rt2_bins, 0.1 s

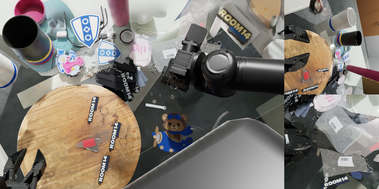R 290 -186 13, 0 0 -100, -80 -60 0, 24. L 303 266 124, 63 -40 -67, -54 -84 0, 32. Camera 158 5 972, 16 -9 -98, -49 -87 0

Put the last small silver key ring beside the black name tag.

0 127 128 134 129 129 131 208 128 128 128 128 128 128 163
